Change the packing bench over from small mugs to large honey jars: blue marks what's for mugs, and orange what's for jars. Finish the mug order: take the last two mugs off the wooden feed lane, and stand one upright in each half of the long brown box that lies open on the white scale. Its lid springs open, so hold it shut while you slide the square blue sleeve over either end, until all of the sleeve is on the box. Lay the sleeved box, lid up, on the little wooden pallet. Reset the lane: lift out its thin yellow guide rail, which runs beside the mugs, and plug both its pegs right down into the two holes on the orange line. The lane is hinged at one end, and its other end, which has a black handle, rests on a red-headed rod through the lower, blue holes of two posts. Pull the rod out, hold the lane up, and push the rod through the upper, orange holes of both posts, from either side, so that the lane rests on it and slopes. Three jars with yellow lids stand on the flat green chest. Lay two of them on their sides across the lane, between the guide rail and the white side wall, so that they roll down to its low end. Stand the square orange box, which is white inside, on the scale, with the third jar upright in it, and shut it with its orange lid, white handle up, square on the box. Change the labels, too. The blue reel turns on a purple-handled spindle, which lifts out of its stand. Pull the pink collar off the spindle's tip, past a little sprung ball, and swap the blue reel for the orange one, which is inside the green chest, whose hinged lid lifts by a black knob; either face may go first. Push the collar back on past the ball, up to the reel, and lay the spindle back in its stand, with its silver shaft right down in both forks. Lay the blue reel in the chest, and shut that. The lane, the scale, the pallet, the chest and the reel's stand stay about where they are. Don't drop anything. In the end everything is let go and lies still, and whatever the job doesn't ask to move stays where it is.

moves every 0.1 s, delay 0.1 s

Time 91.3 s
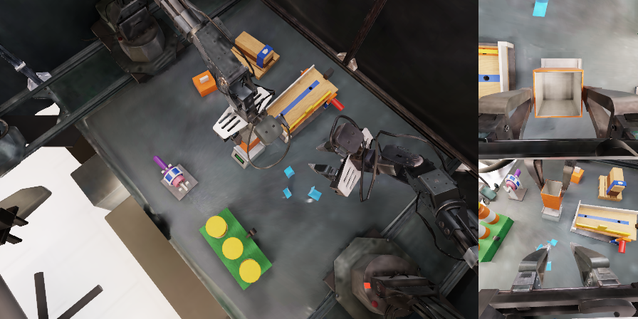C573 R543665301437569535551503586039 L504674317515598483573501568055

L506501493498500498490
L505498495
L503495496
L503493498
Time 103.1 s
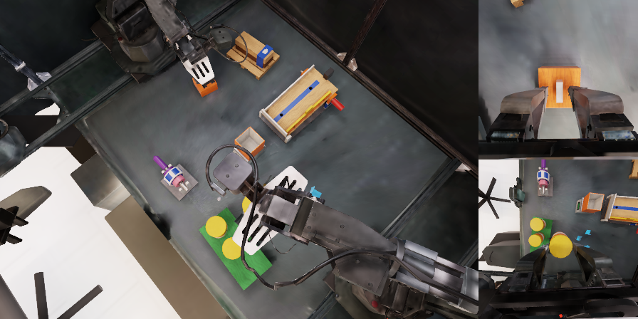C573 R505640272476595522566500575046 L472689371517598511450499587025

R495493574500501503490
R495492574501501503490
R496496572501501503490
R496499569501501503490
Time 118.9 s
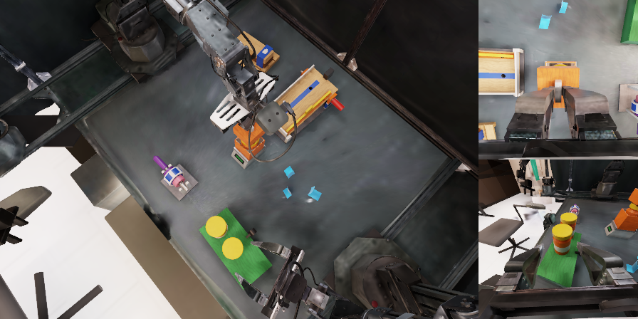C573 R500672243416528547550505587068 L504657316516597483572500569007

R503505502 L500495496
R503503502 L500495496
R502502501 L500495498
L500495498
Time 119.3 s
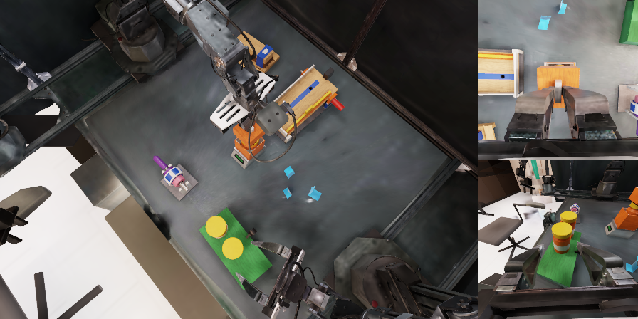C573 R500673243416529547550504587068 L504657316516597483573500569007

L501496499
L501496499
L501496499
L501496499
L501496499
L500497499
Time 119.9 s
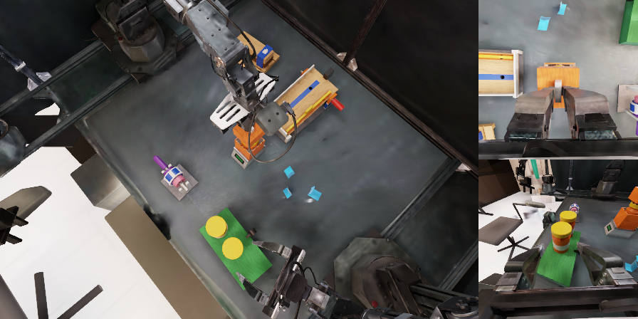C573 R501673244416529547550504587068 L504657315516597482573500569007

L500498500
hold
hold
hold
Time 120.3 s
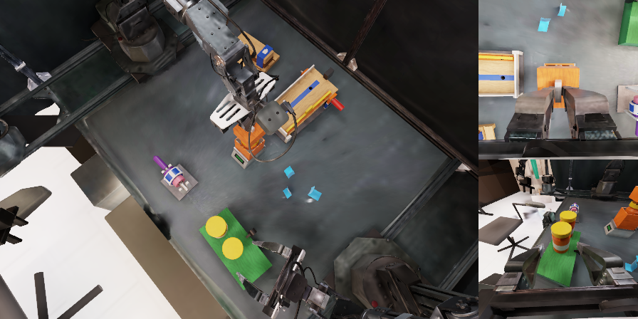C573 R501673244416529547550504587068 L504656315517597482573500569007

hold
L500501499
L500501499
L500502499
L500504498
L500504498
L499505498
L499508499502501501494
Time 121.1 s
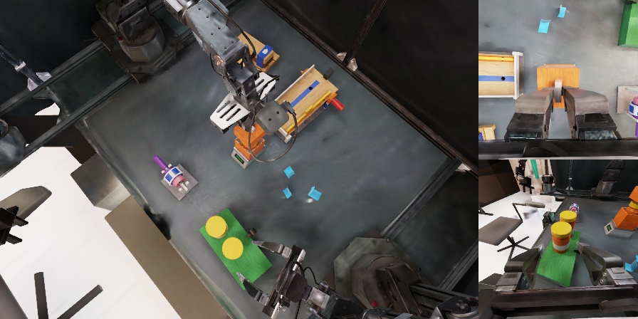C573 R501673244417529547550504587068 L505656315517597481573500569007

L499511499
L498512499502500502494
L499514498502500502494
L499517498503500502494
L498517498503501502494
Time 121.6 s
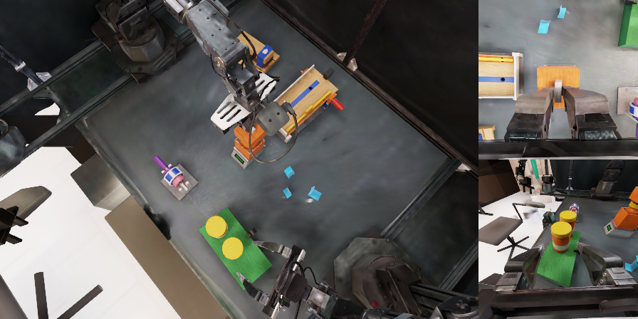C573 R501673244417529547550504587068 L505657315517597481573500569007

L498517498503501503494
L498518498503500503494
L499517499503500503494
L499516499503500502494
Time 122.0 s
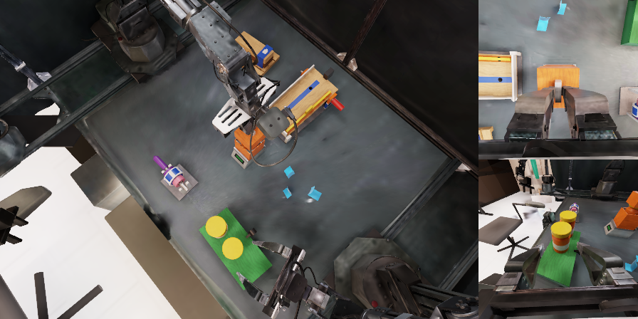C573 R501673244417529547550504587068 L505660315516597483573500569007

L499516499503500502494
L499515498502500502494
L499513498
L499511499
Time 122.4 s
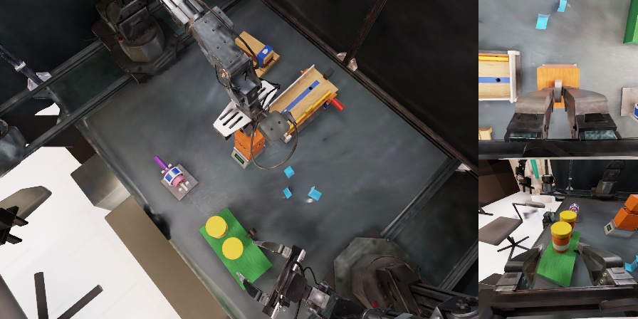C573 R501673244417529547550504587068 L505662314515598484573500569007

L499510499
L498510500
L498509499
L499507499
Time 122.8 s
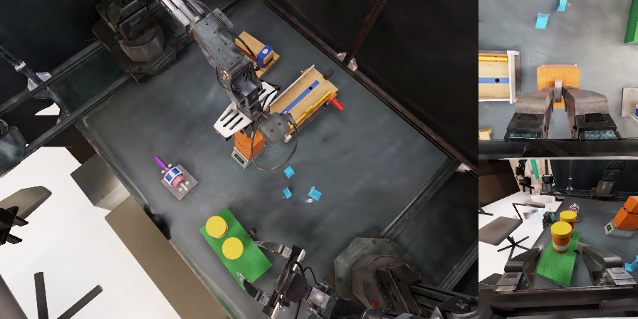C573 R501673244417529547550504587068 L505663314515598484573500569007

L499505500
L498502500
hold
hold
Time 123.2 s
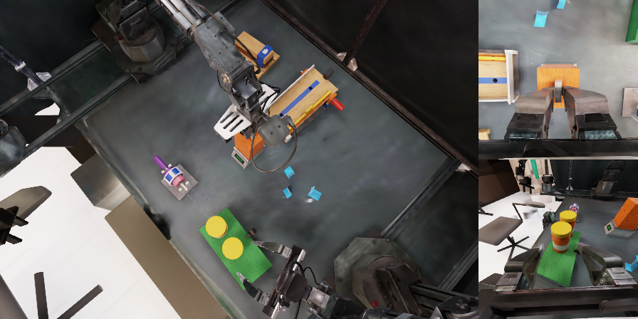C573 R501673244417529547550504587068 L505665314514598485573500569007

hold
R499501502 L499500500501500500530
R498501503 L499499500501500500530
R497501503 L500498500500500500522
R497502504 L501496500
R495503503501500500500 L497477499500500499500
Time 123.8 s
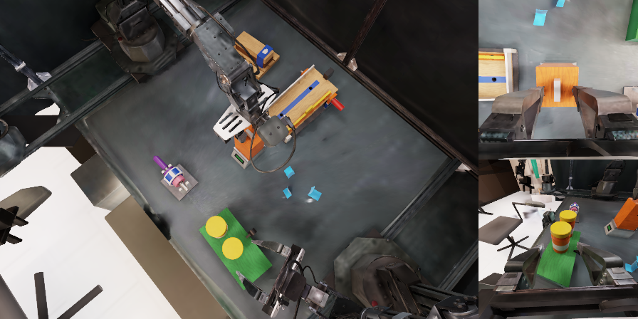C573 R500673244417529547550503587068 L504665314514598486573500569036

R494503504 L495457500501499498500
R489503506 L470459495501494489500
R485504507 L446470491501490480500
R483504508 L427483486497494475500
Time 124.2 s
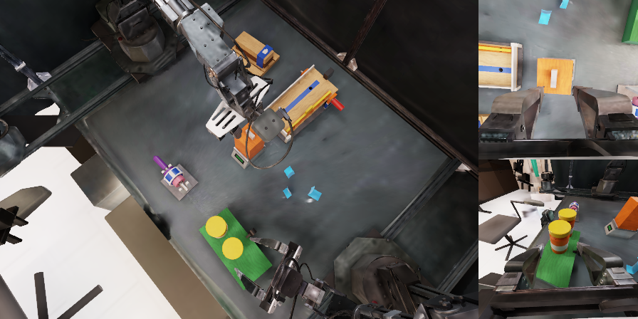C573 R499676246417530547550502587068 L499656314521597490567494574036

R482505507 L423492487494498474500
R482504507 L427493491487502475500
R481504507 L430495492483506477500
R487502505 L431497491478510482500
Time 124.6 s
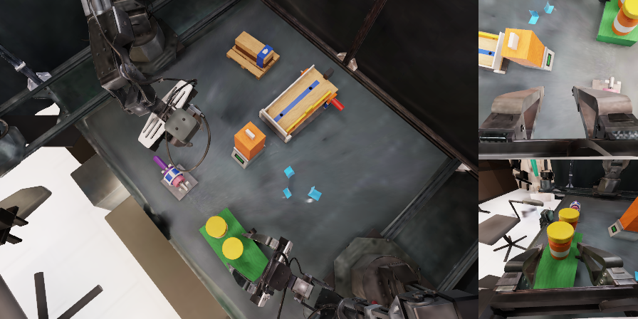C573 R494678249417530547550502587068 L471653309549585482559484579036

R492499503 L431500490476513486500
R495497501 L446515492480513491500
R496497500 L460529494485512493500
R496497501 L482539498493507495500
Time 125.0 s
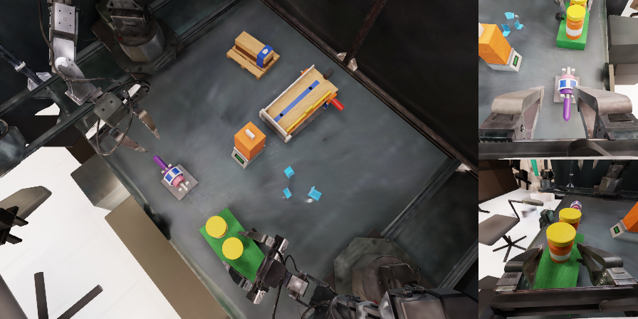C573 R492679249417530547550502587068 L447655305555568453566498575036

R496497501 L494543500498505496500
R497497501 L500545501502503497500
R498499500 L502546502503502497500
L503538503503501497500
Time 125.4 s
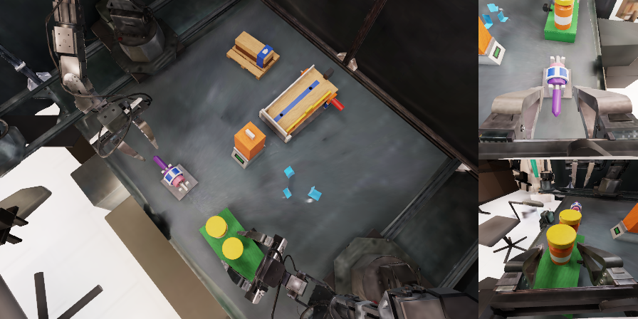C573 R492679250417529547550502587068 L444669303554564446569502572036

L503529503502501497500
L503517504502502497500
L502510504503501498500
L502505504502501498500
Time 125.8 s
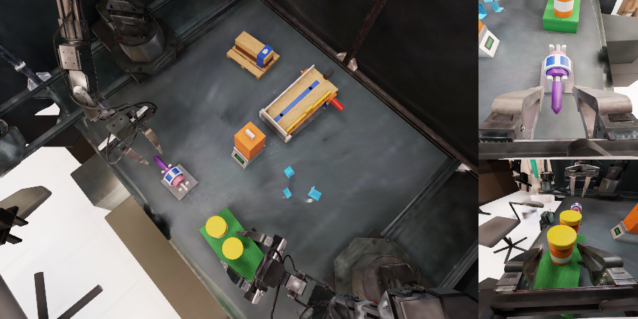C573 R491678250417529547550503587068 L444677303555564446569502572036

L503505505
L503504504
L503505504
L502503503
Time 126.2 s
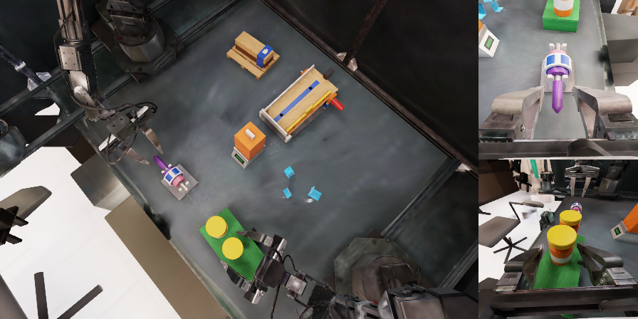C573 R491679250417529547550503587068 L444678304555564446570501572036

L502501502
L501501501
hold
hold
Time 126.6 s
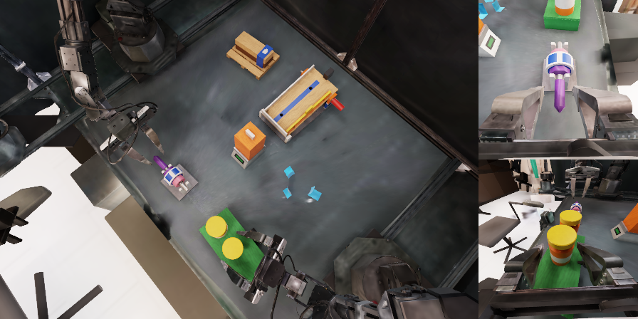C573 R491679250417529547550503587068 L444678304555564446570499572036

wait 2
R500499500500500500460
R500499500500500500460
R500500500500500500460
R500500499500500500460
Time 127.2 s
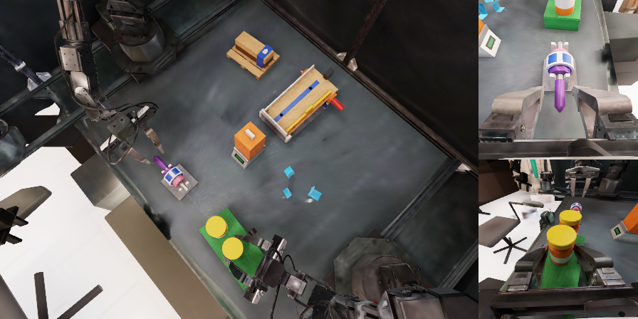C573 R491679250417529547550503587047 L444678304555564446570499572036

R500500500500500500460
R500499500500500500460
R500481500
R500462500
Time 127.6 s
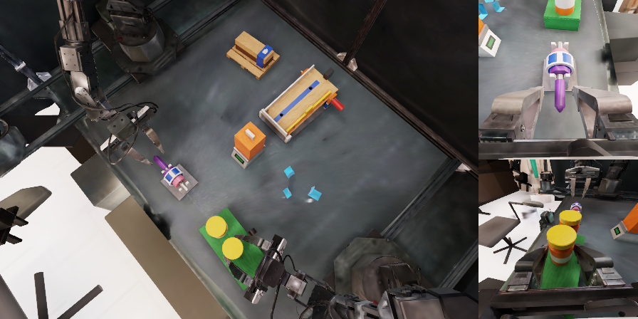C573 R491678250417529547550502587047 L444678304555564446570499572036

R500449500
R501447500
R502447507496500500490
R504447514493500500490
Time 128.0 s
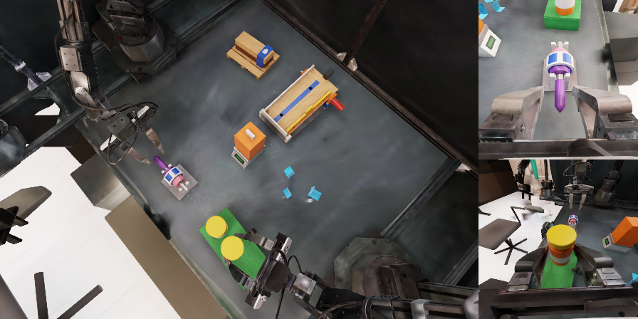C573 R492661250417530547550501587047 L444678304555564446570499572036

R513463536487502497490
R519477552483503494490
R524490565482505490490
R525495568482504487490
